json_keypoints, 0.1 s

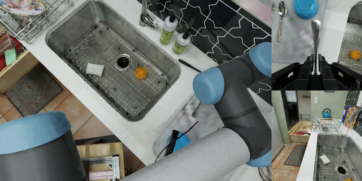R 331 -627 447, -12 8 -99, 57 82 0, 10. Camera 243 -350 1055, 22 -2 -98, -8 -100 0
{"arm": {"points": [345.1, -636.7, 565.4, 322.5, -639.2, 446.6, 339.8, -614.5, 446.6]}}

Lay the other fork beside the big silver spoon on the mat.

{"arm": {"points": [258.0, -700.8, 507.4, 238.3, -698.0, 388.6, 251.1, -682.2, 388.6]}}
